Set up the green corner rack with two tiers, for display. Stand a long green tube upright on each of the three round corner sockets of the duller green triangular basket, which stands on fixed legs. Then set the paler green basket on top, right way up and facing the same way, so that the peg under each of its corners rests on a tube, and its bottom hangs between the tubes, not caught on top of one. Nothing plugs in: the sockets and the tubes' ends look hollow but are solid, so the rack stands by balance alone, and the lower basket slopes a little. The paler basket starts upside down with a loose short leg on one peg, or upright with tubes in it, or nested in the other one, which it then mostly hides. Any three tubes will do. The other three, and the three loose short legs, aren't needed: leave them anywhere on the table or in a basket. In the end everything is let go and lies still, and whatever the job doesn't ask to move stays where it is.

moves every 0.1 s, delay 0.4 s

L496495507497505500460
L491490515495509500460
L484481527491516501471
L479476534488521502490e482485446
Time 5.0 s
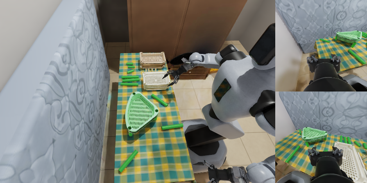C554 R556735441424558471465500594090e703692452 L578736275422561512517501599090e723683290

L475472541486524502500e471482433
L476472544485526501500
L474469545485527502500
L473468544485526503500
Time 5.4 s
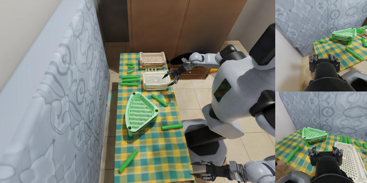C554 R556735441424558471465500594090e703692452 L571729286426563522540515590051e715680274

L474470543484526503500e422465432
L475472544485527502500e411447437
L476481539485525502500
L476489534485523502500
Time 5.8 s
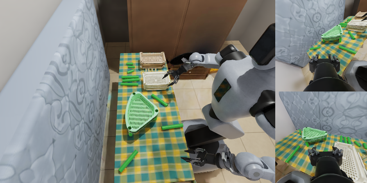C554 R556735441424558471465500594090e703692452 L560717304435568534568533565050e692669247

L478501534486522501500
L478509531486521501500
L478521533485522501500
L476528536485524501500
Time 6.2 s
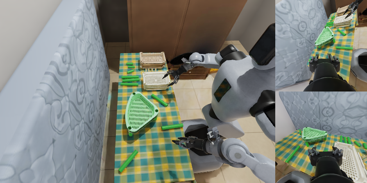C554 R556735441424558471465500594090e703692452 L552710319445573541583544533050e662649232

L476532538484525500500
L473532538484525501500
L473531540485526501500
L472531539485525501500
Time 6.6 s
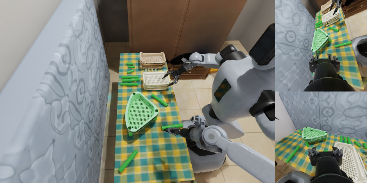C554 R556735441424558471465500594090e703692452 L543716334457580541587549495050e625621237

L473529537486523502500
L474527535487522502500
L479527527490516501500
L481526521493510501500
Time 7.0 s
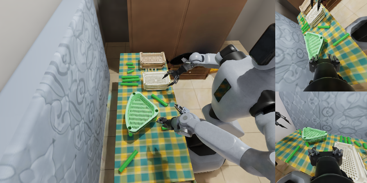C554 R556735441424558471465500594090e703692452 L534729350471589536577544453050e594611258

L489523512497504501500
L493517507499501500500
L497509502
L498503500
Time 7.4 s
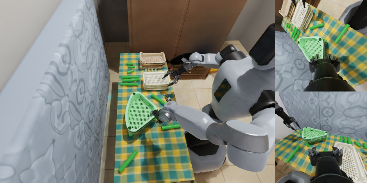C554 R556735441424558471465500594090e703692452 L526740362477593529562537430050e577612277

hold
hold
hold
L498508502
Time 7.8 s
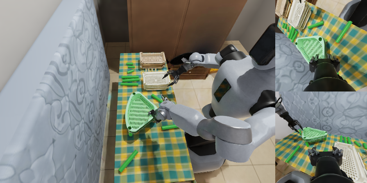C554 R556735441424558471465500594090e703692452 L524744364477593529561536429050e573616282

L496516504
L495521506
L494522506500500501500
L494518505e494521500
L496514503e496520497
L497505503500500500460
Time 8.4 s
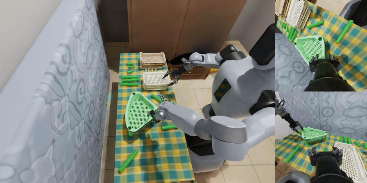C554 R556735441424558471465500594090e703692452 L523749366478593529561536429050e571619283

L499501502500500500460
L499499502500500500461
L499499501500500500480
L500499500500500500486
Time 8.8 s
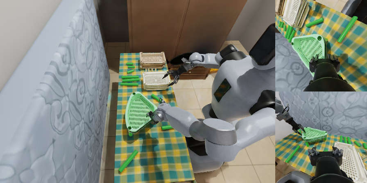C554 R556735441424558471465500594090e703692452 L521755367477593528560536429030e569625284

L500499500501500500486
L500499500500500500486
hold
hold
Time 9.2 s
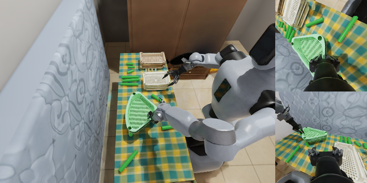C554 R556735441424558471465500594090e703692452 L521755367477593528560536429014e569625284

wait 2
L500492500
L499484500
L498473501
L499467501e509487487
L503470487e515488475
L506477472
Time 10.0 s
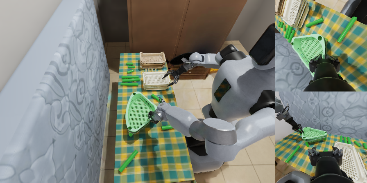C554 R556735441424558471465500594090e703692452 L521752367478594528560535429014e570623283

L511489455
L514497447
L515501443
L515500445
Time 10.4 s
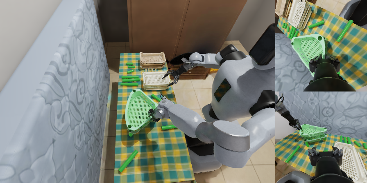C554 R556735441424558471465500594090e703692452 L522741361477593528560536429014e576618275

L514500446
L514501445
L514501445
L514502445
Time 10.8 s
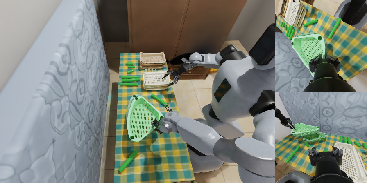C554 R556735441424558471465500594090e703692452 L528740339477593528560536428014e588615260

L514503445e544511468
L514504445e546514470
L513505447
L511505448
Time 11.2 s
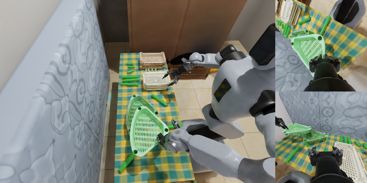C554 R556735441424558471465500594090e703692452 L534741314478593528560536428014e606617245

L508505456
L507504463
L504502474
L503502481
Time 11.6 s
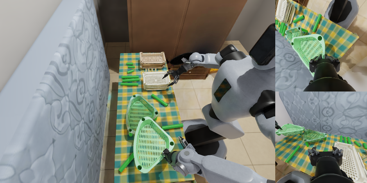C554 R556735441424558471465500594090e703692452 L540743294478593528560536428014e621621236

L501501491
L500500496
hold
hold
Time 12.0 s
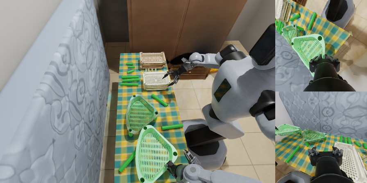C554 R556735441424558471465500594090e703692452 L542744284478593528560536428014e628623233

hold
hold
R501497497503496501460
R503495494506491501460
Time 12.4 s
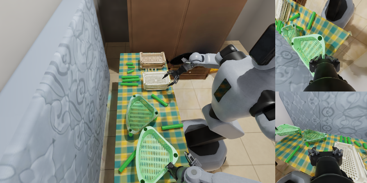C554 R556735441424558471465500594090e702692453 L542744284478593528560536429014e629624233

R505491489510485502470e497475533
R506488487512480503490e495469539
R508487484514477503500
R508487485516476504500
R508489482516475504500
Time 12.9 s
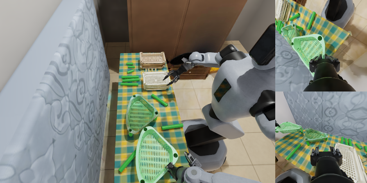C554 R557733439426559467454492589052e701688459 L542744283477593528560536429014e629624233

R507492482516475504500
R506498482516475504500
R505502481516475504500
R505507480516475504500
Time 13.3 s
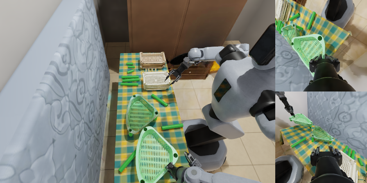C554 R561727431438564456426470560051e695677475 L542744283477593528560536429014e629624233

R505511479516475504500
R506513478515475503500
R507513478515475503500
R506513478515475504500
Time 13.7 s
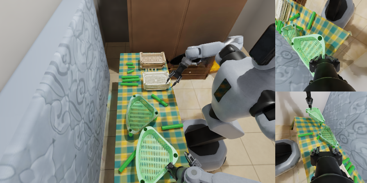C554 R562728425448571452414456527051e685670487 L542744283477593528560536429014e629624233

R506512478515474504500
R505512478515474504500
R505512479516475504500
R505513479516475504500
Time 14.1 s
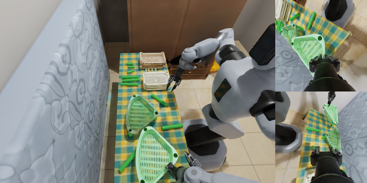C554 R564734416463581454416450480051e664661499 L542744283477593528560536429014e629624233

R505512478515475504500
R505513480516475503500
R506513480516474503500
R506513481516474504500
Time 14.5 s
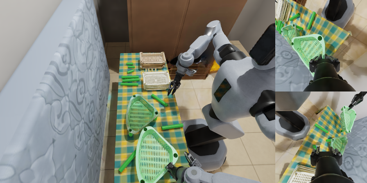C554 R565739409472588461430453445051e639651504 L542744283477593528560536429014e629624233

R504514481516475504500
R504513481516475504500
R503513481516475504500
R504515477516475504500
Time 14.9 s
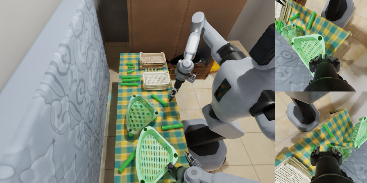C554 R567744401479594473458466416051e604635497 L542744283477593528560536429014e629624233

R504517474515475504500
R507524461512480503500
R508531451509486502500
R509534448504492500500
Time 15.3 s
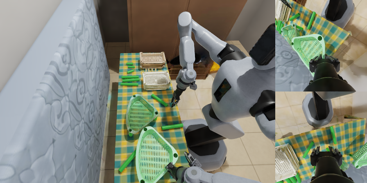C554 R568749393481597489493487401051e573628474 L542744283477593528560536429014e629624233

R506532453
R502531467
R500531476e495540479
R498525488e499534493
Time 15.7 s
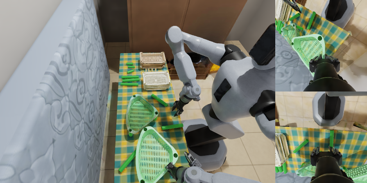C554 R572760375479598497515500401051e554634444 L542744283477593528560536429014e629624233

R499519494
R498510498
R499504499
hold
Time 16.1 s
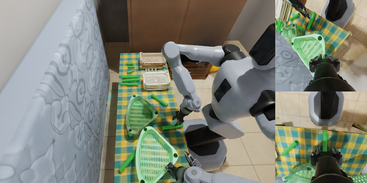C554 R572772365480598497515500401051e550646431 L542744283477593528560536429014e629624233

hold
hold
R500510499
R499520499
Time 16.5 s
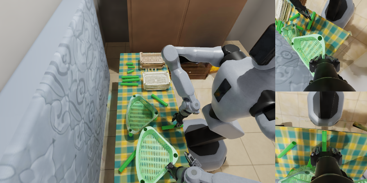C554 R571774364480598497515500401051e550651430 L542744283477593528560536429014e629624233

R498522500
R498518500
R499510500500500501460
R500503500500500500460
R500500500500500500461e501504503
R499500500500500500473
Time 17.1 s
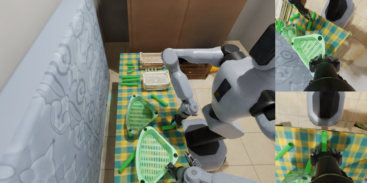C554 R571782364480598497515500401051e550655429 L542744283477593528560536429014e629624233

R500500501500501500474
R500500501500501500474
hold
hold
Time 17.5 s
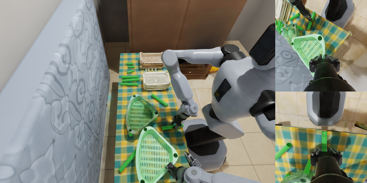C554 R571783363479598496516500401028e550656429 L542744283477593528560536429014e629624233

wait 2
R500488500
R500477500
R501465502494506496490
R504461507489512491490
R504463511485517488490
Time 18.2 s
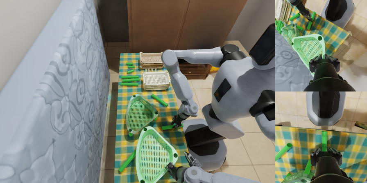C554 R571781364479598497515500401028e551655432 L542744283477593528560536429014e629624233

R506467510482519487490
R506470512482520487490
R506470512482520487490e548489571
R504470511481520487490e553489563
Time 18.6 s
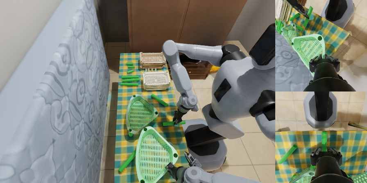C554 R573766368492598484495483402028e559649454 L542744283477593528560536429014e629624233

R501471512482520487490
R495474511483520486490
R487476508482520487490
R476480508482521487490
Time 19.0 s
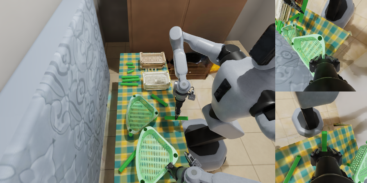C554 R575756372502592462466465413028e575647479 L542744283477593528560536429014e629624233

R473483508483521487490
R468484507483521487490
R469484506483521486490
R467485508484521487490
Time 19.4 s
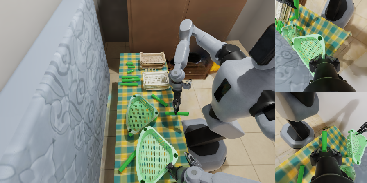C554 R573746375506578438436456438028e595646495 L542744283477593528560536429014e629624233

R468485508483521487490e509497503
R469485507483521486490e505496502
R470487509484520486490
R469485508483520487490
